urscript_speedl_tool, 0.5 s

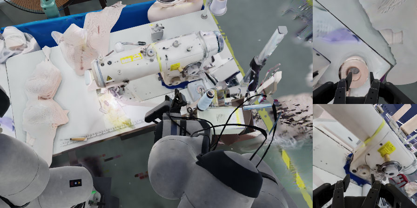R 85 1022 454, 6 36 93, 69 -69 22, 54. L -646 1076 250, 1 100 0, 85 0 -53, 45. Camera 1139, 2 93 37, 100 -2 0

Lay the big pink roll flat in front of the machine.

speedl(in_tool([0.000, 0.000, 0.000, 0.00, 0.00, 0.00]), a=5) # right
rq_move(101) # right
speedl(in_tool([0.003, 0.001, 0.068, 0.00, 0.00, 0.00]), a=5) # left
rq_move(125) # left
